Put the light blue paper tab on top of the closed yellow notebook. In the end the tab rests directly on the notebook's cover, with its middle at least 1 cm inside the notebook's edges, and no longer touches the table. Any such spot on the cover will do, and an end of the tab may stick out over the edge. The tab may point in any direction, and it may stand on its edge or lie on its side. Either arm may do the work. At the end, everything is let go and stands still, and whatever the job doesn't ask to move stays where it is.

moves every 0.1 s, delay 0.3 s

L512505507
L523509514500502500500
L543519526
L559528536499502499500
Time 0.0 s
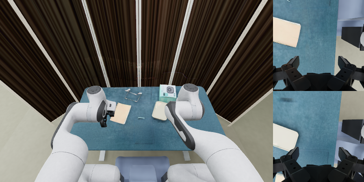C549 R564700355500600502503502400085e566616235 L441699354498600502498501400085e441616235

L569538543498502499500
L573545547497502499500
L572551548497502499500
L571555549496501498500
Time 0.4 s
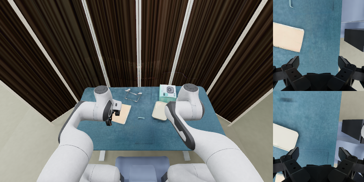C549 R564700355500600502503502400085e566616235 L454704361498600504495504400085e441613244

L569559547496501498500
L568562546497501498500
L565566544497501498500
L561570543498502499500
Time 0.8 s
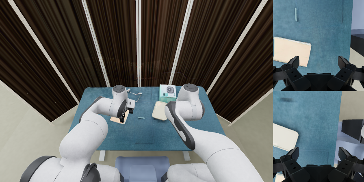C549 R564700355500600502503502400085e566616235 L471715371497600503492503400085e444609262

L554572539
L548572536498502500500
L539566529
L531559525498502499500
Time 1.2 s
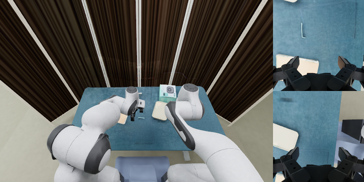C549 R564700355500600502503502400085e566616235 L489732381499600501489501401085e448610286

L522546519
L515535515
L509521511
L506512508
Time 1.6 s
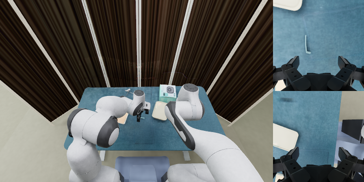C549 R564700355500600502503502400085e566616235 L500752388500600499487499401085e453617307

L504506507
L503504505
L502504504
L501505503
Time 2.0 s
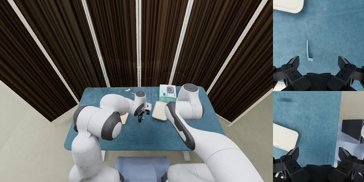C549 R564700355500600502503502400085e566616235 L502756390501600498486498401085e454620313

L501505503
L501504503
L501503502
hold
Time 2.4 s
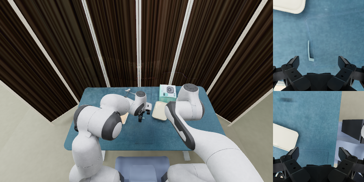C549 R564700355500600502503502400085e566616235 L502756391500600499487499401085e454621313

hold
hold
hold
hold
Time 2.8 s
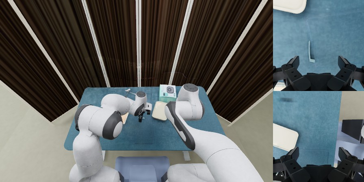C549 R564700355500600502503502400085e566616235 L502757391500600499487499401085e455621314

L500505509
L500511519
L501520523
L501527522
L502529515
L503528509500499500500
L503523505
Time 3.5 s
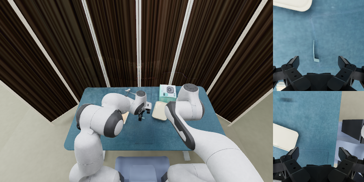C549 R564700355500600502503502400085e566616235 L502759395500600500487500401085e455623317

L503518503
L503512502
L502509502
L501505502500500500460
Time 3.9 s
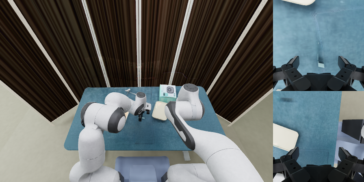C549 R564700355500600502503502400085e566616235 L502768398499600499487499401085e457628323

L501502502500500500460
L500501502500500500460
L500500502500500500460
L500500501500500500460
